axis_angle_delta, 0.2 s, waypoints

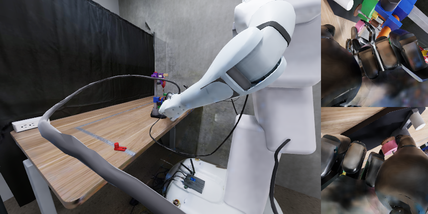R 438 4 71, 29 71 -64, -92 38 0, 30, tips -23 -141 244, -22 -183 245, -5 -143 145, 21 -137 143, 37 -147 131. L 375 73 79, 54 -49 -68, 33 -63 71, 37, tips -45 143 232, -44 191 230, -20 155 132, 0 156 130, 15 166 116. Camera 20 779 294, 52 -82 -26, -84 -54 0

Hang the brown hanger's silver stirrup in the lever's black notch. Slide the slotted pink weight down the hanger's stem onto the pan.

right position: 0.4 0.2 -0.1; rotation: -0.46 0.34 -0.82 1.2; gripper: 0.0; thumb: 0.0 0.0 0.0; middle: 0.0 0.0 0.0; ring: 0.0 0.0 0.0; little: 0.0 0.0 0.0
left position: 0.0 0.0 0.0; gripper: 4.0; thumb: 0.0 0.0 0.0; index: 0.0 0.0 0.0; ring: 0.0 0.0 0.0
